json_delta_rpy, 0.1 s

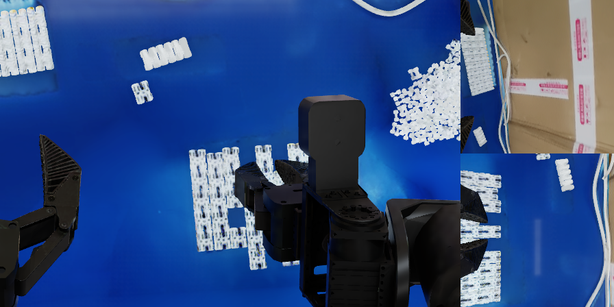R 223 -47 17, 42 -2 -91, -4 -100 0, 23. L 274 226 200, 81 -13 -58, -16 -99 -1, 95. Camera 158 180 847, 10 -22 -97, -14 -97 21

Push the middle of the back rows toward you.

{"right": {"position": {"x": -1.5, "y": -0.2, "z": -0.3}}}
